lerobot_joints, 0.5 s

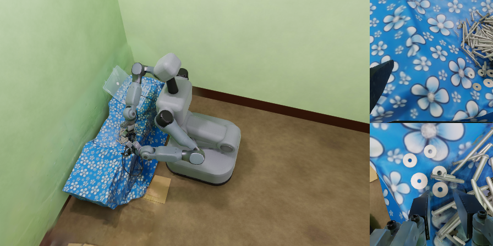R joints -153 -91 92 91 116 -38 17, 317 219 8, -4 35 -94, 94 -29 -15, 27. L joints 121 -71 -73 -136 -25 29 32, 303 335 119, 79 -21 -57, -28 -96 -3, 101. Camera -427 1140 1839, 17 -56 -81, -96 -29 0
{"right_j1.pos": -153.3, "right_j2.pos": -91.4, "right_j3.pos": 91.9, "right_j4.pos": 91.1, "right_j5.pos": 115.8, "right_j6.pos": -38.3, "right_j7.pos": 17.2, "right_grip.pos": 26, "left_j1.pos": 120.9, "left_j2.pos": -71.4, "left_j3.pos": -72.7, "left_j4.pos": -136.0, "left_j5.pos": -24.9, "left_j6.pos": 28.6, "left_j7.pos": 32.5, "left_grip.pos": 100}

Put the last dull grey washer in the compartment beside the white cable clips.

{"right_j1.pos": -153.6, "right_j2.pos": -91.5, "right_j3.pos": 91.9, "right_j4.pos": 90.7, "right_j5.pos": 115.5, "right_j6.pos": -38.2, "right_j7.pos": 16.8, "right_grip.pos": 25, "left_j1.pos": 120.9, "left_j2.pos": -71.4, "left_j3.pos": -72.7, "left_j4.pos": -136.0, "left_j5.pos": -24.9, "left_j6.pos": 28.6, "left_j7.pos": 32.5, "left_grip.pos": 100}
